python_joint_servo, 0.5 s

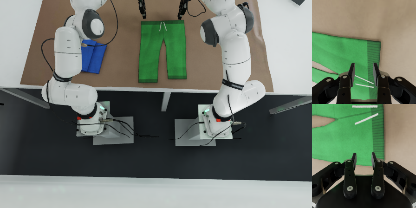R joints 24 45 -16 -66 27 91 -81, 627 -159 75, -37 21 -90, 92 0 -38, 36. L joints -8 57 -33 -51 8 89 -121, 630 79 71, -38 -20 -91, 92 0 -38, 36. Camera -266 -4 1055, 27 -1 -96, 2 -100 1
right.servo_j([0.424, 0.788, -0.283, -1.157, 0.479, 1.595, -1.405])
right.gripper.move(0.036)
left.servo_j([-0.145, 0.995, -0.584, -0.887, 0.136, 1.550, -2.117])
left.gripper.move(0.036)

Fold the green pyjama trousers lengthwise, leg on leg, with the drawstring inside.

right.servo_j([0.422, 0.746, -0.296, -1.148, 0.463, 1.606, -1.406])
right.gripper.move(0.037)
left.servo_j([-0.132, 0.946, -0.588, -0.887, 0.149, 1.559, -2.100])
left.gripper.move(0.037)
